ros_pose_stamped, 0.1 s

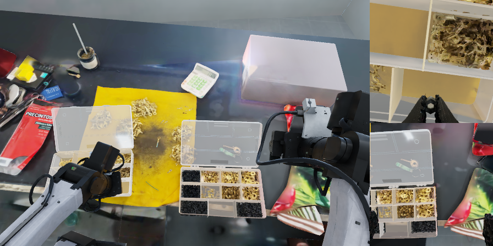R 272 -281 311, 45 -1 -89, -2 -100 0, 94. L 192 199 59, 16 4 -99, 27 -96 1, 11. Camera 42 -37 800, 49 2 -87, 9 -100 2
right_pose: {position: {x: 0.2722, y: -0.2805, z: 0.3113}, orientation: {x: 0.973, y: -0.012, z: 0.231, w: 0.002}}
right_gripper: {position: 0.0940}
left_pose: {position: {x: 0.1924, y: 0.1988, z: 0.0586}, orientation: {x: -0.987, y: -0.136, z: -0.084, w: 0.009}}
left_gripper: {position: 0.0107}

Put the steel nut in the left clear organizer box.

right_pose: {position: {x: 0.2721, y: -0.2805, z: 0.3113}, orientation: {x: 0.973, y: -0.012, z: 0.231, w: 0.002}}
left_pose: {position: {x: 0.1932, y: 0.2015, z: 0.0397}, orientation: {x: -0.988, y: -0.129, z: -0.082, w: 0.009}}
left_gripper: {position: 0.0000}
